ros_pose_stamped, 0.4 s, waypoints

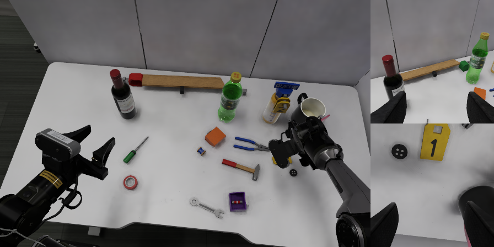R 369 -305 129, 25 -25 -94, 89 45 11, 62. L 243 216 343, 88 -34 -33, -36 -93 1, 60. Camera -4 -7 938, 46 5 -89, 12 -99 0
right_pose: {position: {x: 0.3685, y: -0.3055, z: 0.1288}, orientation: {x: 0.524, y: 0.833, z: -0.040, w: 0.172}}
right_gripper: {position: 0.0621}
left_pose: {position: {x: 0.2433, y: 0.2164, z: 0.3435}, orientation: {x: 0.803, y: -0.146, z: 0.568, w: 0.110}}
left_gripper: {position: 0.0597}

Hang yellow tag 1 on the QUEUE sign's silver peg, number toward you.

right_pose: {position: {x: 0.3783, y: -0.2780, z: 0.0618}, orientation: {x: 0.607, y: 0.790, z: -0.052, w: 0.067}}
right_gripper: {position: 0.0623}
left_pose: {position: {x: 0.2433, y: 0.2164, z: 0.3433}, orientation: {x: 0.803, y: -0.146, z: 0.568, w: 0.109}}
left_gripper: {position: 0.0600}
